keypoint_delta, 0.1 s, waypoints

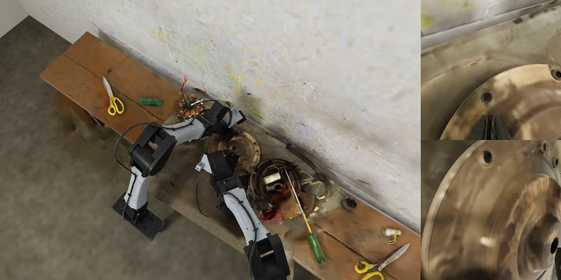R 59 995 335, 9 78 62, 36 -61 71, 98. L 108 1003 478, 66 74 17, 46 -21 -86, 5. Camera 1056, 0 92 40, 100 0 0

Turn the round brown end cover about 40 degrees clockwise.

R477516509496494524540482496 L498513493486514490490514482
